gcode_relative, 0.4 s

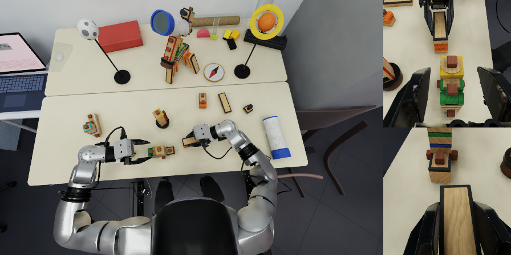R 263 3 49, -16 85 -49, 98 19 0, 31. L 221 147 130, 13 -86 -50, -99 -14 -1, 47. Camera 138 0 703, 27 -1 -96, -5 -100 0

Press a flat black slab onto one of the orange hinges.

T1 G91 G1 X1.7 Y3.3 Z5.5 A1.1 B-1.1 C0.6 S19.5
T2 G91 G1 X0.0 Y0.0 Z0.0 A0.0 B0.0 C0.0 S48.0
